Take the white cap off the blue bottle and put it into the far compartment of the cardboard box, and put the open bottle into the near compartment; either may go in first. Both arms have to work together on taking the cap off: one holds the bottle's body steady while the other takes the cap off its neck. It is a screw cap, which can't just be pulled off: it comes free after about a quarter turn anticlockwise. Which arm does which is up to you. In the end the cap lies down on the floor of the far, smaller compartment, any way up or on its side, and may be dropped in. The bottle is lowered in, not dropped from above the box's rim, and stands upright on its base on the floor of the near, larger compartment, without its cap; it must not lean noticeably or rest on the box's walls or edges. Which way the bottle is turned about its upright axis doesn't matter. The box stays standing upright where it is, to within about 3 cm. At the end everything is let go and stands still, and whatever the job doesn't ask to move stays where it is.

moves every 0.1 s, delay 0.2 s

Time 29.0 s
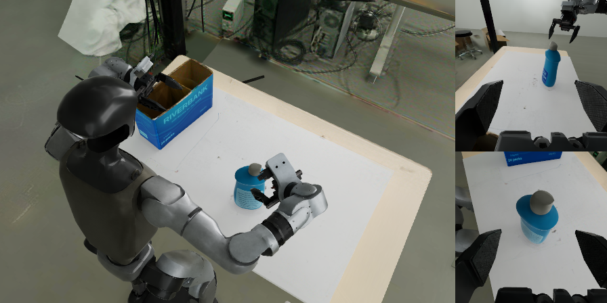C556 R522723380456563564582499558083e507693321 L465710435589517457457497410082e396718422

R501497502 L501492501501501497500
R502496502 L502491500501501497500
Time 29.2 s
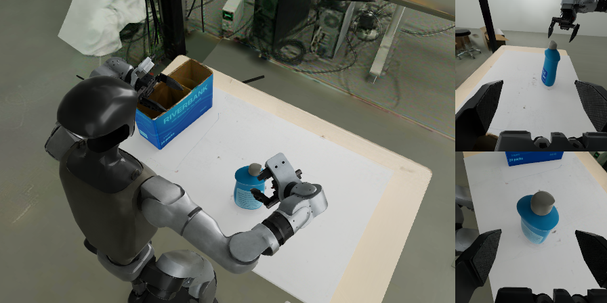C556 R522723379455564563581499559083e507692321 L465711435589518457457497410082e396718422

R502497502 L501492501502500497500
R501498501 L501494500
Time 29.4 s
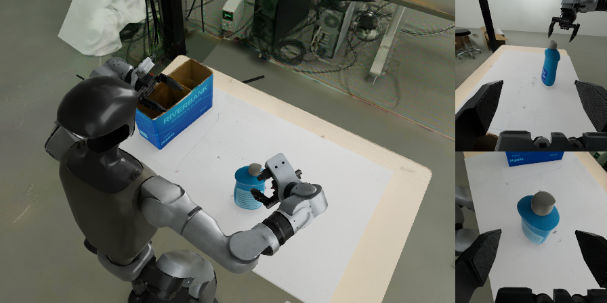C556 R522723379455563564581499558083e507692321 L466710435589517457457497410082e396718422

L500495500
L500497500
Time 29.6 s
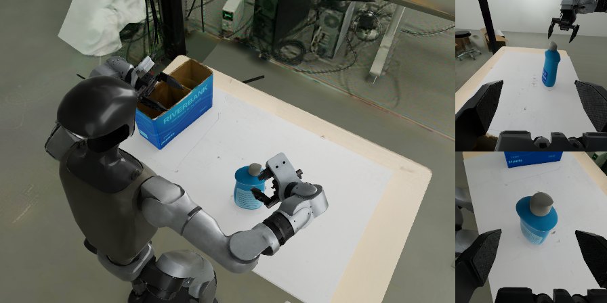C556 R522723380455562565582499558083e507692321 L466709435589517457457498410082e396718422

hold
hold
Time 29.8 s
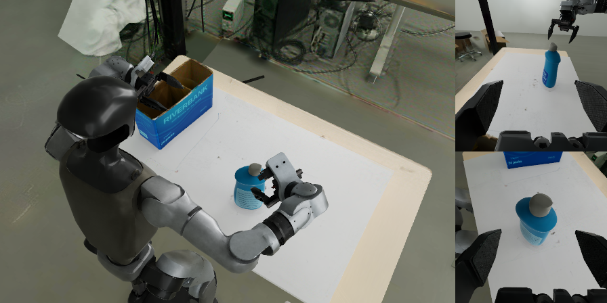C556 R523723380455562565582498558083e507692321 L466709435589516457457499410082e396718422

hold
R496506506500493501500
R493512513500485501500
R489521514499481502500
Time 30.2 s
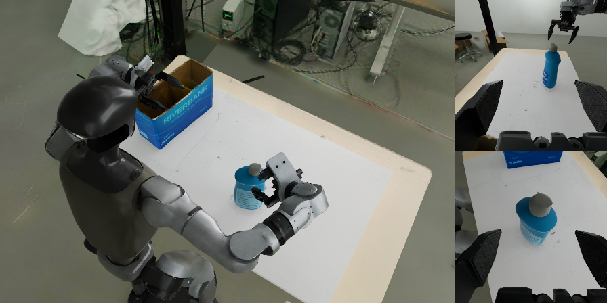C556 R523722381455561565581497559083e508692323 L466709435589516457457499410082e396718422

R488531509495480502500
R487532506494482501500
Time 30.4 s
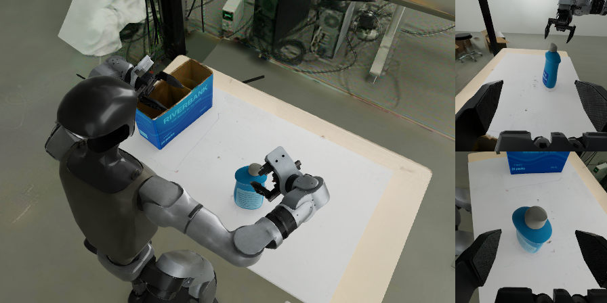C556 R521722386447558562573494568083e510695328 L466709435589516457457499410082e396718422

R489526504495485500500
R489524502495488501500
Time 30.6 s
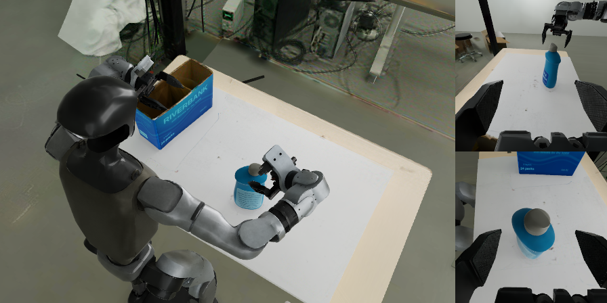C556 R519727388440558555565495576083e512698333 L466709435589516457457499410082e396718422

R492515501497493502500
R493512500498495502500
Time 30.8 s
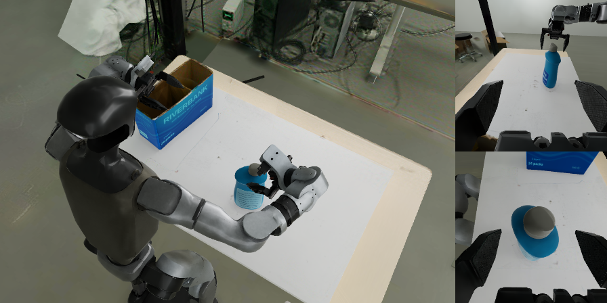C556 R517730389437560549559496581083e513698336 L466709435589516457457499410082e396718422

R493510501498495502500
R493508504500495501500
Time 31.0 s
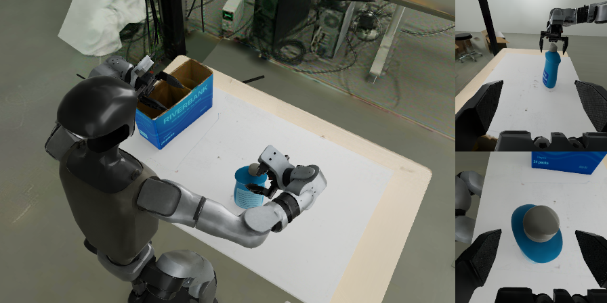C556 R517733389435560546557498582083e514698338 L466709435589516457457499410082e396718422

R493508503499495501500
R493509502499496501500
